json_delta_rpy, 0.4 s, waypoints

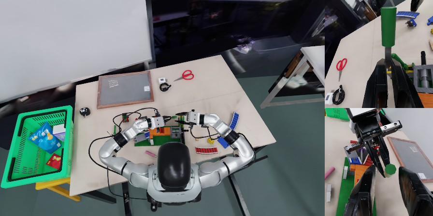R 286 -27 256, 23 94 -26, 93 -13 35, 29. L 309 15 211, 38 -88 -29, -84 -20 -50, 6. Camera -153 31 1095, 51 2 -86, -1 -100 -2

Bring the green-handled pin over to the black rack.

{"right": {"position": {"x": 8.3, "y": 15.6, "z": -7.4}, "rotation": {"roll": -0.1, "pitch": 0.6, "yaw": -0.1}, "grip": 0.36}, "left": {"position": {"x": 0.1, "y": 0.0, "z": 0.0}, "grip": 0.00}}
